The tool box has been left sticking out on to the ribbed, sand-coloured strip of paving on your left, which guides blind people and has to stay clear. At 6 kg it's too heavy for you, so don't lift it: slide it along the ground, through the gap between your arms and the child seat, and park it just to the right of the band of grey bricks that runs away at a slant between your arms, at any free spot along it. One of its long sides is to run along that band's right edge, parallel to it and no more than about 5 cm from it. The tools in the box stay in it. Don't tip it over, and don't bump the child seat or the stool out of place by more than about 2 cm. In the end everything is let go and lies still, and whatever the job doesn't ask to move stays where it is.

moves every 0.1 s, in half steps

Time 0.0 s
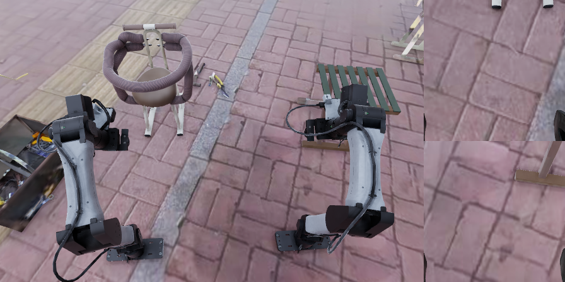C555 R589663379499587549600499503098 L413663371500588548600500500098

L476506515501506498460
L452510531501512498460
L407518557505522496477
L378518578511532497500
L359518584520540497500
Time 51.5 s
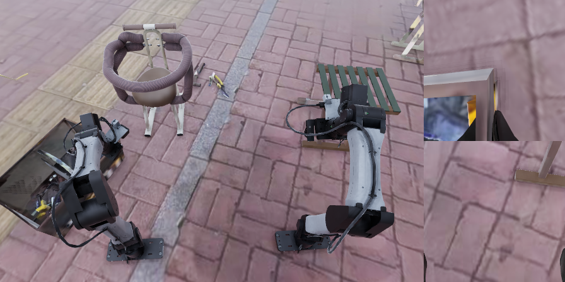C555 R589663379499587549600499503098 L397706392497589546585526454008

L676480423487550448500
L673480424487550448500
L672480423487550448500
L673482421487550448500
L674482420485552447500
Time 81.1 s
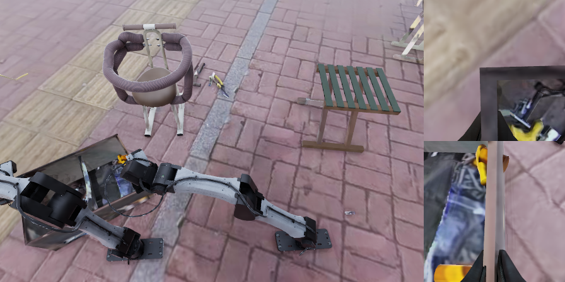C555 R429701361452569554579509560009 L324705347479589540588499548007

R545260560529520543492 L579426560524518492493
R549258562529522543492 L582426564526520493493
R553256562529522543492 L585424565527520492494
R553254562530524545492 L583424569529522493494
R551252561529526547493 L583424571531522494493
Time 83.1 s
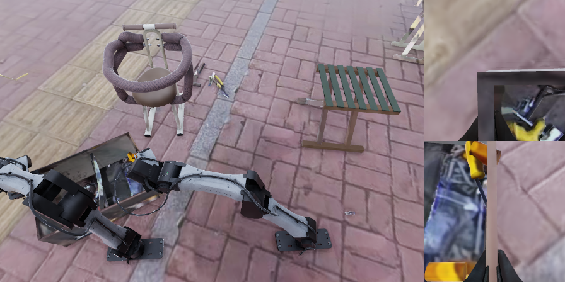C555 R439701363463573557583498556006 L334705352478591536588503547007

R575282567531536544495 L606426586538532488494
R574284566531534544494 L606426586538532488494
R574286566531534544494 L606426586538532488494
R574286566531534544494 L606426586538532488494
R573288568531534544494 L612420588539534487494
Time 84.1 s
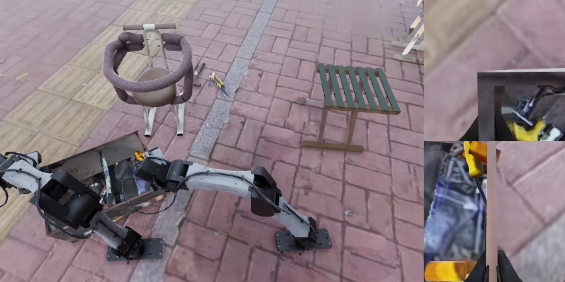C555 R447701363466574558585498553006 L341705356480591536590503544007

R515432524512514515494 L536462535523514494494
R503476511505510507495 L517472520517508498494
R499518497498504499494 L503484508513504500494
R499516497 L504484509513504498494
R500514500 L507484513513506498494
R501514503500506500494 L509484514513506498494
R501514503500506500494 L509484514513506498494
R501514503500506500494 L509484514513506498494
R503514504500506500494 L507484513513506498494
R503514504500506500494 L509484514513506498494
R503514504500506500494 L509484514513506498494
R503514504500506500494 L507484513513506498494
R503514504500506500494 L507484513513506498494
R503514504500506500494 L507484513513506498494
R503514504498506499494 L509484514513506498494
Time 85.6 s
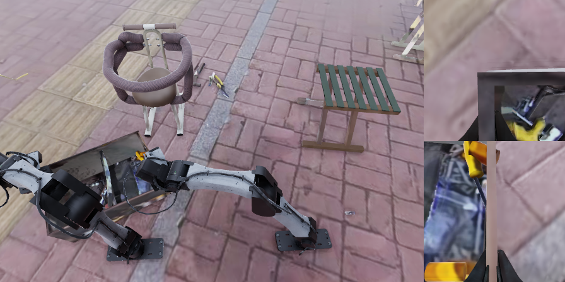C555 R447701363466573559585498552006 L341705356480591537590502544007

R503514504 L507484513513506498494
R500514500 L507484513512506499494
R500514500 L507484513512506499494
R509460518504508509495 L522480523518508496494
R518406539513512518495 L535476532523512492494
R530366550519516524495 L550466542526518489494
R541328564524522531495 L567456553532522487494
R547312570527524535495 L574454557533524486494
R554296574531528536495 L577450559533524484494
R557294576531528536495 L579448560533524484494
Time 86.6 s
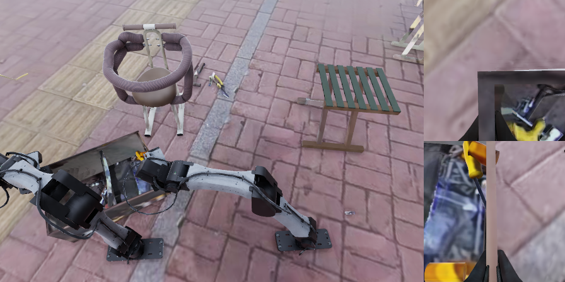C555 R447701363466573559585498552006 L341705356480590537590502544007

R562292576531528536495 L585448563533526484494
R565292577531528536495 L588446565535526485494
R569290579531530536495 L592446566535526485494
R573288579531530536495 L595446568534528482494
R577286581531530536495 L600444571534528482494
R582284584531532536495 L604444573534530482494
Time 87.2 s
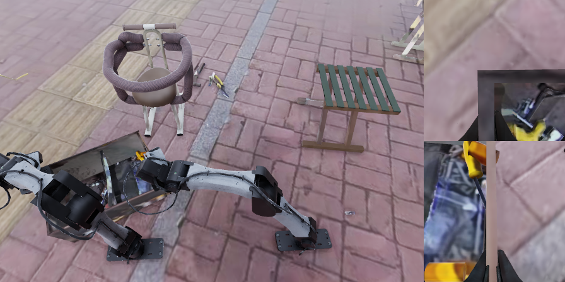C555 R447701364466573559585497552006 L342705356479590538590503544007

R585284583531532536495 L609444576534530482494
R587286584531532536495 L609444576533530481494
R588286585531532536495 L611444577533532481494
R589288583531532536495 L611444577533532481494
R588290582531532536495 L611444577533530481494
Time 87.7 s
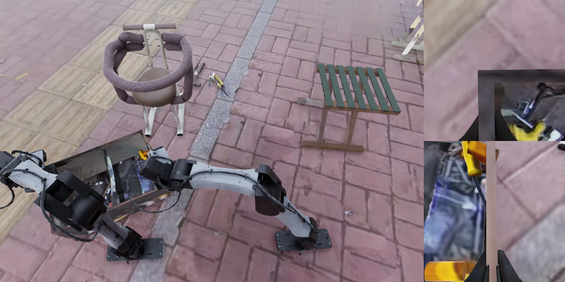C555 R451701364467574559586497551006 L345705358479590539590502543007

R589292583529532536495 L612444575533530481494
R589294583529532536495 L612444575534530482494
R589296583530530534495 L614444576534530482494
R592298583530530534495 L614442576534532482494
R592300583530532534495 L614444576533532481494
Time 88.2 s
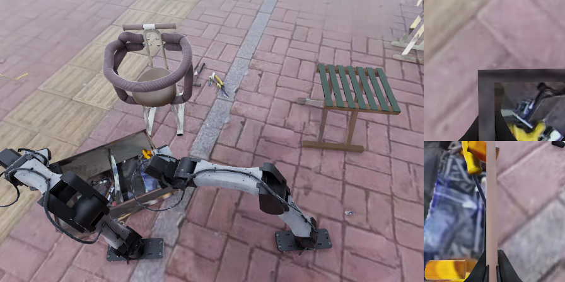C555 R454701365468575558586497551006 L348705359479590539591502542007

R500500500500500500495 L500500500500500500494
R500500500500500500495 L500500500500500500494
R503494504 L503498504
R502494505 L506498506
R512450524507506508495 L521488520510508494494
R522406543513512514495 L537478533517514489494
R535370557518518521495 L551470545521518486494
R546332572526524527495 L564460554525522484494
R553318575528526528495 L569458554526524484494
R559302581531528532495 L573452559529526484494
R563302583531528532495 L576452562529526484494
R566300585531528532495 L579452564529526484494
R571300585531530532495 L583450566529526484494
R574298587531530532495 L586450568529528484494
R580296588531530532495 L591450571532528483494
R584294590531532532495 L595448573532528483494
R588294590531532532495 L601448574532530483494
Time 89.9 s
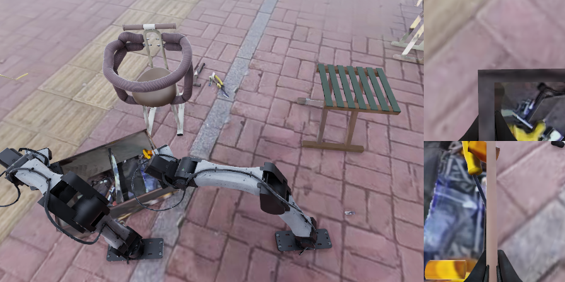C555 R454701365468575558586498551006 L349705360479589540591502542007

R592292591531532532495 L603448575532530483494
R592294591531532532495 L605448576532530483494
R593294590532532533495 L605448576532530483494
R593296590532532533495 L605446576532530483494
R592298587533532531495 L604446573532530483494
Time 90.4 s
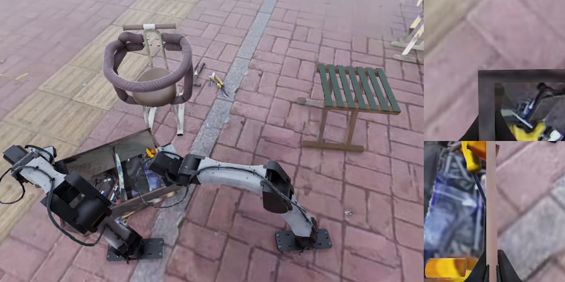C555 R458701367470577556587497550006 L352705362480590540591502541007

R592300587533532531495 L604446573532530483494
R592300587533532531495 L605446571533530484494
R593302585533532531495 L607446572533530484494
R593304585533532531495 L607446572532530483494
R593304585533532531495 L607446572532532483494
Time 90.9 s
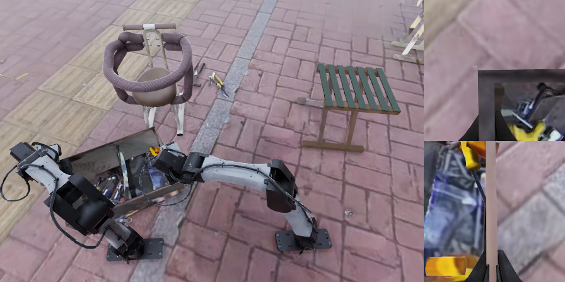C555 R462701368471578556587497549006 L356705364480590540591502541007

R591306584534530529495 L605446571532532483494
R591308584532530528495 L606446569533532484494
R591310584532530528495 L604446568533530484494
R592310583532530528495 L606444569533532484494
R592312583532530528495 L605444571533532484494
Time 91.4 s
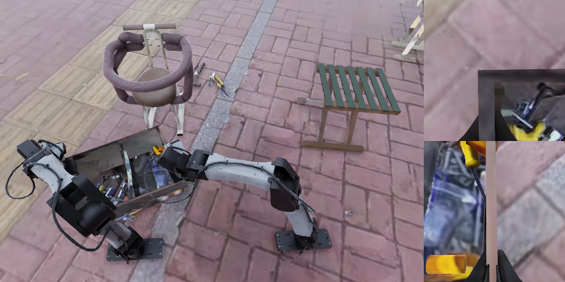C555 R465701369472579554587497549006 L359705366480590540592502540007

R592314583532530528495 L605444571533532484494
R592316583533530527495 L605444571533532484494
R591316580533530527495 L605444571533532484494
R591318580533530527495 L605442571533532484494
R591320580533530527495 L603442570533532484494
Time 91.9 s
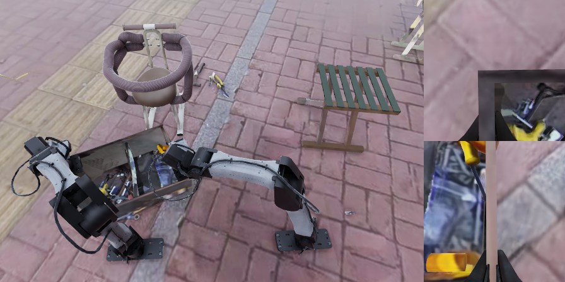C555 R469701370474581553588497548006 L363705368481590540592502539007

R591320580533530527495 L605442571535534485494
R591322580534530525495 L603440570535532485494
R590324579534530525495 L603440570535532485494
R590324577534530525495 L603440570535532485494
R590326577534530525495 L603440570535534485494
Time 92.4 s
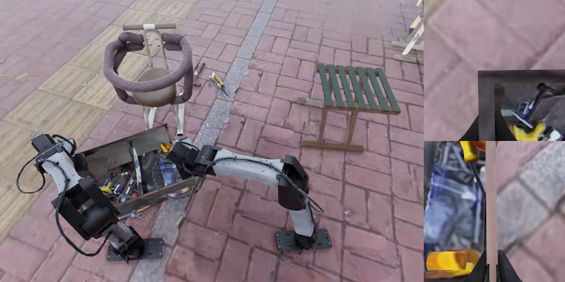C555 R473701371475582552588497547006 L367705370481590540592502538007

R590328577534530525495 L603440570535534485494
R590328577534530525495 L603438570536534483494
R590330577535530523495 L603438570536534483494
R590330577535530523495 L603436570538534484494
R590332577535530523495 L603436570538534484494
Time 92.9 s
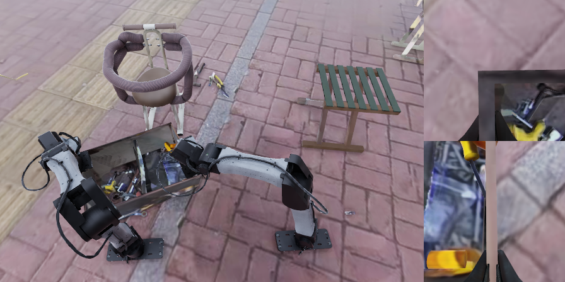C555 R477701372476583551589497546006 L371705372482590540593502538007

R591332575535530523495 L603436570537534486494
R557382550525520518495 L568456547527524487494
R523432526512510511495 L532476521518512491494
R500500500500500500495 L500500500500500500494
R500500500 L500500500
L504500502
R503498504 L505498503
R512464520508506506495 L519486519511508497494
R524430540516512513495 L534472534521516491494
R536402553523516517495 L546460545526522489494
R549372566530522520495 L559448556532526487494
R553362571532524521495 L564444559534528486494
R559350576535526523495 L569438561536530487494
R563348578535526523495 L573438563537530486494
R567346578535528523495 L575438567537532486494
R571346580535528523495 L581436570537532486494
R574344582535528523495 L584434572537532486494
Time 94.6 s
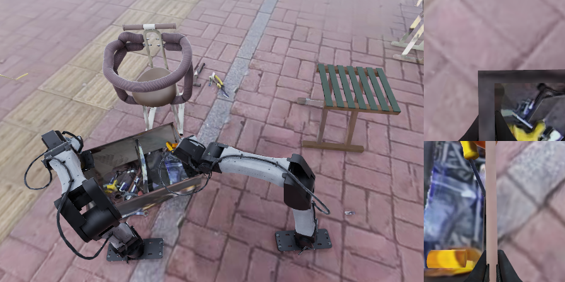C555 R478701372476583551589497546006 L372705373482590540593502537007

R580342585535530523495 L588434573539534487494
R582342584536530521495 L591432575539534487494
R584340585538530522495 L593430576540534485494
R586338586538532522495 L595430577541534486494
R586340586538532522495 L594428579541534486494
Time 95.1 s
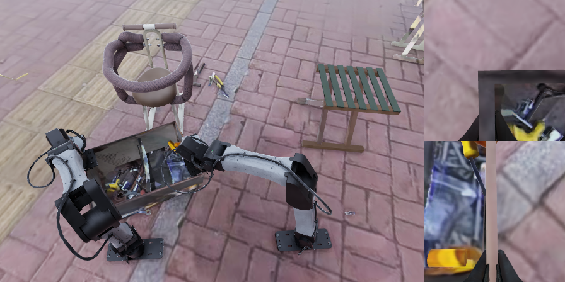C555 R481701373477584550589497546006 L375705374482590540593502537007

R585340583538532522495 L595428577541534486494
R587340584538532522495 L596428580541534486494
R587342584538530522495 L596426580541534486494
R588342582536530521495 L596426580541534486494
R588344582537532520495 L596426580543534487494
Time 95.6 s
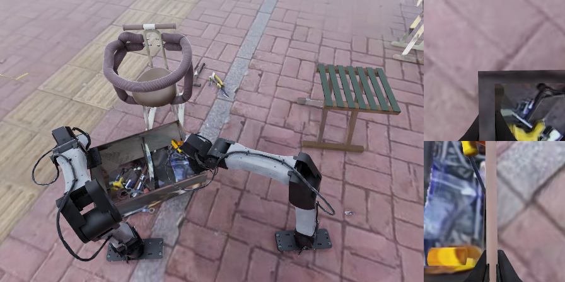C555 R484700375478584549589497545006 L378705376482590540593502537007

R500500500500500500495 L500500500500500500494
R500500500500500500495
R503496504 L503498504
R503496504 L508498506
R515466524508508506504 L522484518512510495504
R526436541515512510500 L537470533521516491500
R537410554522518514500 L549458544526522489500
R549386566529522518500 L562446553532526487500
R553376571531526519500 L566440555534528486500
R557366576535528519500 L570436560537530486500
R563364578535528519500 L575434560537530486500
R566364580535528519500 L578434562537530486500
R570362582535528519500 L582432564539530487500
R574360582535528519500 L585432565539532487500
R578360584535528519500 L592430566539532487500
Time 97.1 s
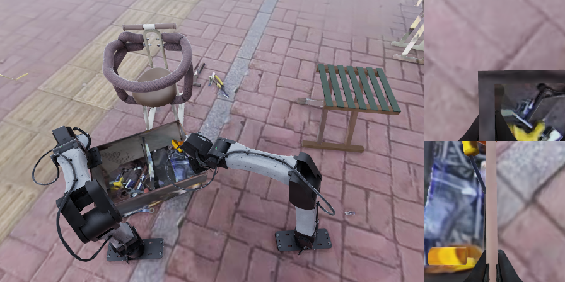C555 R484700375477585548589498546006 L378705376482590540593502537007

R581358586536530517500 L593428567540532485500
R585356588536530517500 L597428569540532485500
R585356588538532518500 L597426569541534486500
R586356586539532516500 L599426570541534486500
R586356586539532516500 L599426570541532486500
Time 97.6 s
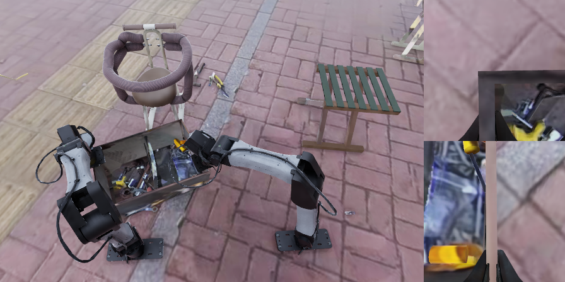C555 R487700376478586546589498546006 L381705377482590541593502537007

R586358586539530516500 L599424570541532486500
R588358587539530516500 L600424568541532486500
R587360584539530516500 L600424568541532486500
R587360584539530516500 L600424568541532486500
R585360583539530516500 L598422567541532486500
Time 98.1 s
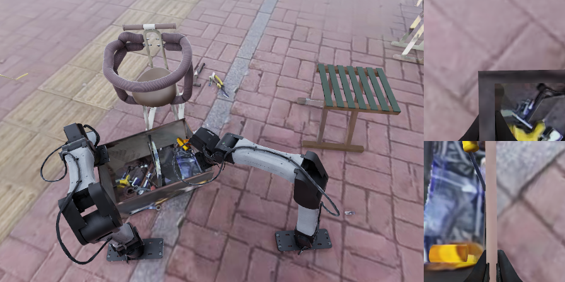C555 R491700378478587545589498546006 L385704378482589541593502537007

R585362583539530516500 L598422567542532484500
R583362582540530514500 L598422567542532484500
R583362582540530514500 L597420569542532484500
R584364581540530514500 L598420567542532484500
R586364582540530514500 L600420568542532484500
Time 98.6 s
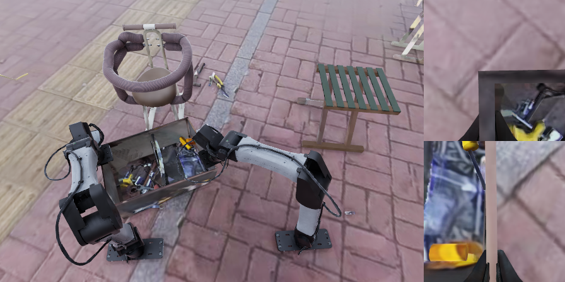C555 R494700379479587544589498546006 L388704379482589541593502537007

R586364582538530513500 L600420568542532484500
R584366581538530513500 L599418570544532485500
R584366581538530513500 L597418569544532485500
R583366578538530513500 L597418569544532485500
R583368578540530514500 L597416569544532485500
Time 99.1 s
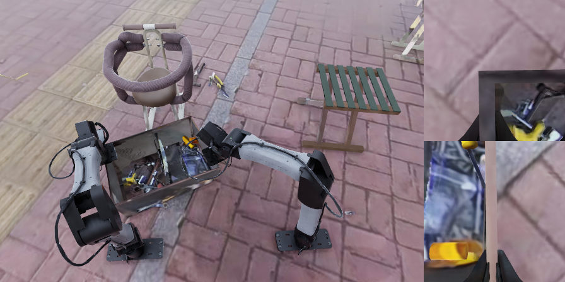C555 R497700380480588543589498546006 L391704380482589541593502537007

R583368578540530514500 L599416570544532485500
R585368579540530514500 L599416570545532483500
R583368578538528513500 L599416570545532483500
R583370578538528513500 L597414569545532483500
R583370578539528512500 L599414570545532483500
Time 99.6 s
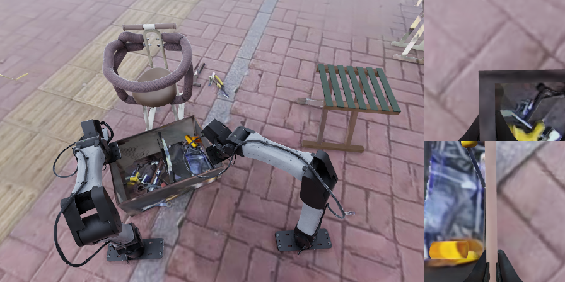C555 R501700382480589541588498547006 L395704381482589541593501538007

R584370576539530512500 L598414572545532483500
R584372576539530512500 L600412573547532484500
R582372575541530513500 L600412573547532484500
R582372575541530513500 L600412573547532484500
R582372575541530513500 L599410575547532484500
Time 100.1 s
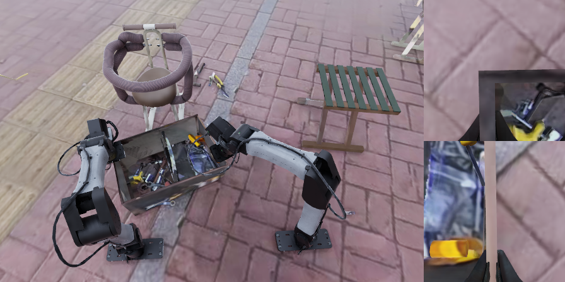C555 R504700383481590540588498547006 L398704382482589541593501538007

R581372574539528512500 L597410574548532482500
R581374574539528512500 L597410574548532482500
R579374573539528512500 L597410574548532482500
R558404558531522510500 L573430559537524486500
R538434540521516507500 L550452542528518490500
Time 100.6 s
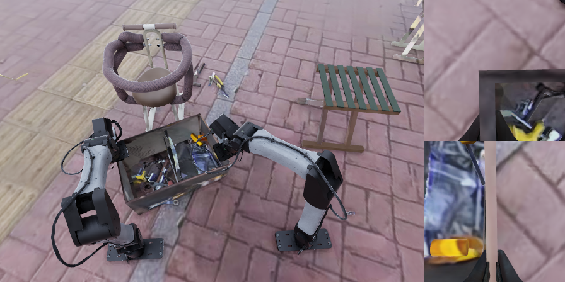C555 R507700384481590539588498547006 L401704383482589541592501538007

R515468515511508506500 L521476520514510494500
R495502493499502502500 L496500498503502499500
R497502494
R498500495 L502498501504504497500
R498500495
R498500495
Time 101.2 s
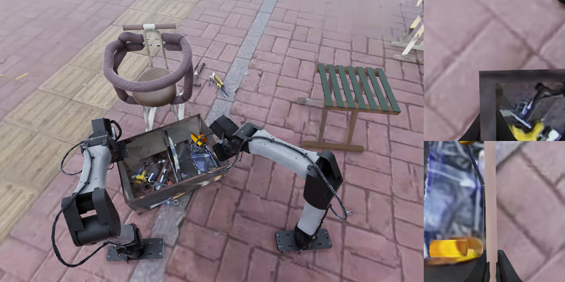C555 R507700384482590540588497547006 L401704383483589542593500538007

R497500496
R497500496
hold
hold
hold
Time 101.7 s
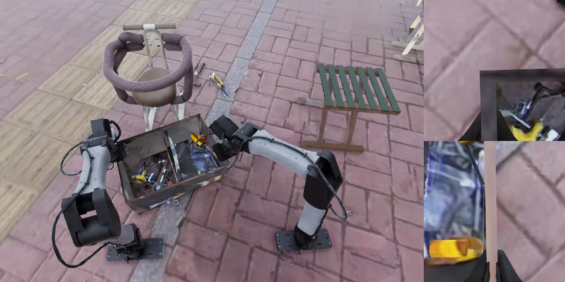C555 R507700384482590540588497547006 L401704383484589542593499537007

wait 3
R510468523510508507500 L518482517509506500500
R523436551521512511500 L533464531517510498500
R532410564529518513500 L543450543523514494500
R541382581539524516500 L552434552531518492500
R547372586543526516500 L557428555534520491500
R551360592547528518500 L561422559537520490500
R556358595547528518500 L566422560537520490500
R560358597548526516500 L568420559537520490500
R563356599550526517500 L573418559538520488500
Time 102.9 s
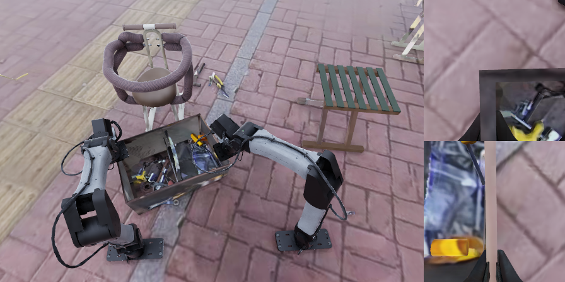C555 R507700384480590538588499548007 L401704383482589542593501538007

R566354603551528515500 L577418559539520487500
R568352603553528515500 L578416557540520485500
R568350606553528515500 L580416558541520483500
R570348607556528514500 L580414558542520484500
R572346608556528514500 L583412557542520484500
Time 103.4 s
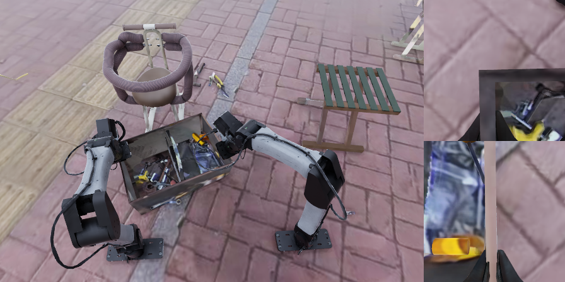C555 R510700385480591536587500549007 L404704382481589542592501539007

R571346610556526514500 L583412557542520484500
R571346610556526514500 L581412556542518484500
R569346609557524512500 L581412556542518484500
R567346608557524512500 L579412555542518484500
R566348610557524512500 L579412555542516484500
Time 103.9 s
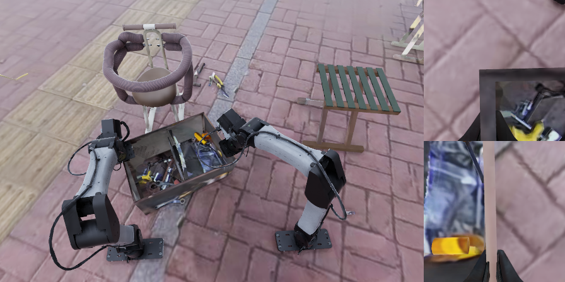C555 R513700387481591536587499549007 L406704382480589542591501541007

R500500500500500500500 L500500500500500500500
R500500500500500500500
R503496504 L503498504
R503496506 L507498504
R503496504 L507498504
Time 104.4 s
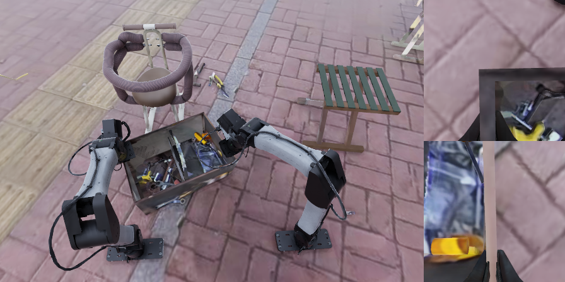C555 R513700387481591536587499549007 L407704382480589542591501541007

R503496504 L507498504
R513468527512504504500 L520482517510506494500
R521438550523508508500 L533464531516510491500
R530412568533514511500 L546450542524514488500
R539386584543518513500 L553436553531518485500
R544374589547520514500 L559428556533520484500
R549364596551524515500 L563422560536522483500
R552362598552524514500 L568420561536520483500
R555360601552522514500 L571420558539520482500
R559358603553522515500 L576418558539518482500
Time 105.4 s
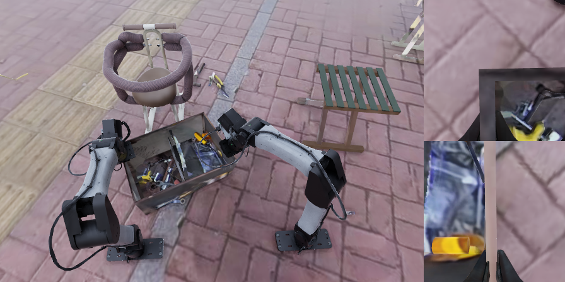C555 R513700387479591535586500551007 L407704382480589542591501542007

R563356608554522513500 L578418557540518480500
R565354609555524511500 L581416556540518480500
R564352611557524512500 L580414558542518481500
R564350611557524512500 L580414558542518481500
R563348612560524511500 L580412558542516479500
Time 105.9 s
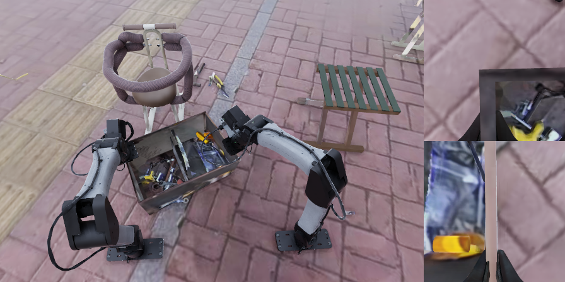C555 R515700388479592533585500553007 L410704381480589541590501543007

R563350612560524511500 L581412556542516479500
R500500500500500500500 L500500500500500500500
R500500500500500500500
R503498504 L503498504
R503496504 L507498504
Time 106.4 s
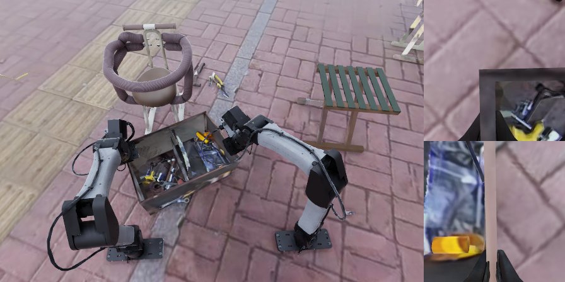C555 R516700388480592534585499552007 L410704381480589541590501543007

R503496504 L507496504
R503496504502500501534 L507496504
R503496504502500501534 L507498504
R503494504503496499521 L507498504
R499486506505492498500 L507496504
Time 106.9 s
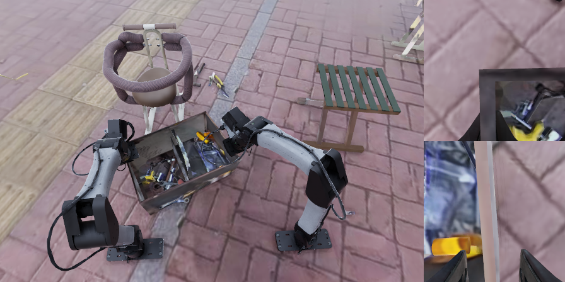C555 R516701388480592534588501548039 L410704381480589541590501543007

R499486506505490498500 L507498504
R502486505504490497500 L507498504
R475490543520488506500 L507498504
R448494581534486513500 L507498504
R424498614548484521500 L507498504
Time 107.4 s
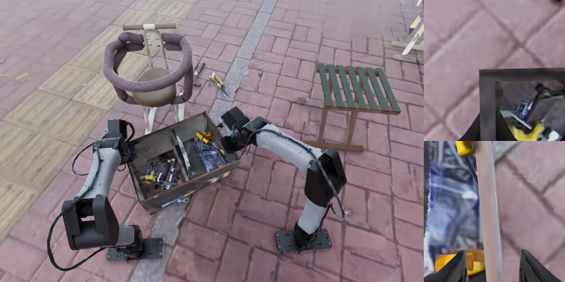C555 R512702394476589540588503547039 L410704381480589541590501543007

R413498631555484524500 L505496503
R436484600545484517494 L503498504
R459468569536486510494 L503498504
R500500500500500500488 L500500500500500500500
R500500500500500500488
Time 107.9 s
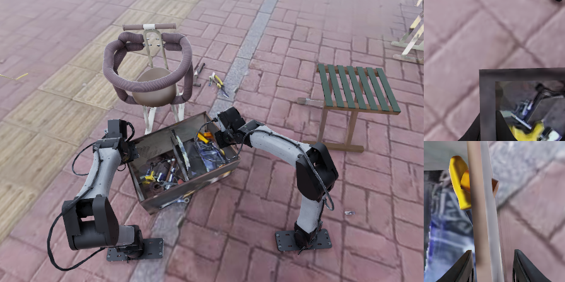C555 R507705405470580552590505544028 L410704381480589541590501543007

R504506488495498497488
R500506487496494495488
R497506485497490494488
R497506485496494495489
R499506486494500499490
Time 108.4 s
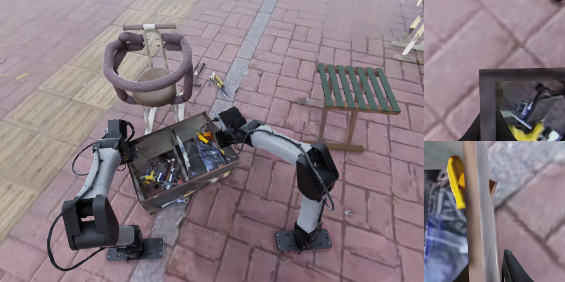C555 R507704405470580551588503548015 L410704381480589541590501543007

R500508487493504501491
R500508487493506501492
R502508488492510503493
R504510488492514503494
R504510488489516503494
